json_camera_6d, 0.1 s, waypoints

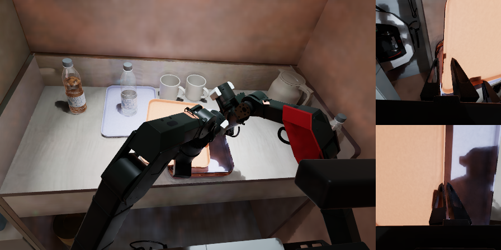R 73 23 843, -42 32 85, 90 30 33, 2. L -36 114 715, -29 45 85, 4 -88 48, 18. Camera 719, 14 -69 -71
{"right": {"position": [0.073, 0.023, 0.843], "rotation": [0.147, -0.898, 0.414, 0.897, 0.297, 0.327], "gripper": 0.002}, "left": {"position": [-0.036, 0.114, 0.715], "rotation": [-0.957, -0.167, -0.237, 0.036, -0.879, 0.476], "gripper": 0.018}}

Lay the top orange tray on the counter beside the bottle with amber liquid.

{"right": {"position": [0.073, 0.024, 0.844], "rotation": [0.139, -0.899, 0.415, 0.897, 0.292, 0.331], "gripper": 0.000}, "left": {"position": [-0.035, 0.119, 0.722], "rotation": [-0.956, -0.175, -0.234, 0.045, -0.879, 0.476], "gripper": 0.018}}
